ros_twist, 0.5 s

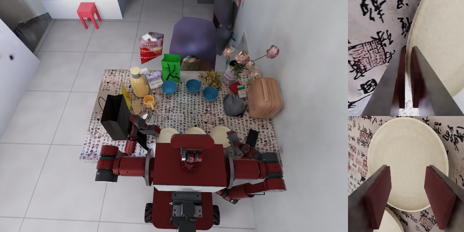R 291 -334 103, 50 4 -87, -80 -36 -48, 33. L 334 219 41, -10 -47 -88, -17 -86 48, 4. Camera -169 49 1375, 46 3 -89, 3 -100 -2

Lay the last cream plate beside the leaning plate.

right_twist: {linear: {x: 0.000, y: 0.000, z: 0.000}, angular: {x: 0.00, y: 0.00, z: 0.00}}
right_gripper: {position: 0.033}
left_twist: {linear: {x: 0.000, y: -0.005, z: -0.012}, angular: {x: 0.01, y: -0.01, z: 0.01}}
left_gripper: {position: 0.018}
